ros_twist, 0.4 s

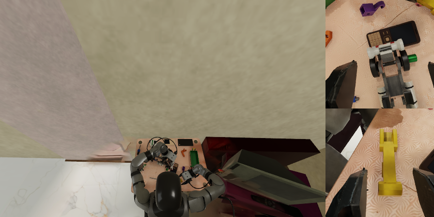R 152 -108 46, -35 69 -63, 89 46 1, 44. L 270 -24 145, -23 -44 -87, -82 57 -7, 69. Camera -55 50 1145, 64 0 -77, 2 -100 2

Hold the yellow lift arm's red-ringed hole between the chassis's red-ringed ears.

right_twist: {linear: {x: -0.003, y: -0.001, z: -0.002}, angular: {x: 0.00, y: 0.01, z: 0.00}}
right_gripper: {position: 0.045}
left_twist: {linear: {x: 0.000, y: 0.000, z: 0.000}, angular: {x: 0.00, y: 0.00, z: 0.00}}
left_gripper: {position: 0.070}
